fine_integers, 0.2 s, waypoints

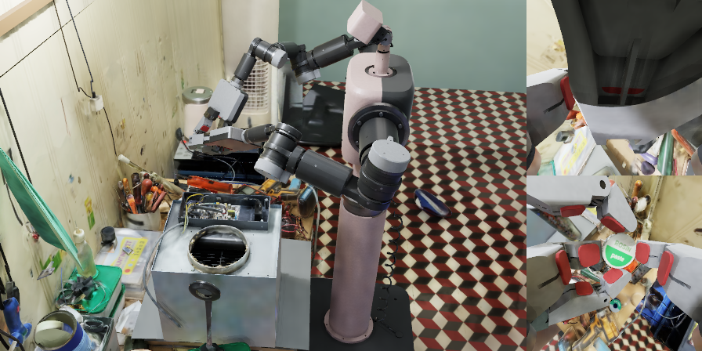R 578 -108 274, 42 38 -83, 62 -79 -5, 30. L 587 -128 284, 73 -47 -50, -68 -51 -52, 39. Camera 123 1552 1344, 12 -82 -56, -99 -14 0
57805,-10763,27450,-26491,-8915,-7930,2998,58669,-12831,28353,-21987,15389,-15586,3866

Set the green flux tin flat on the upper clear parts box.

58055,-11116,27387,-26583,-8782,-7923,213,58835,-12942,28252,-21970,15396,-15620,213
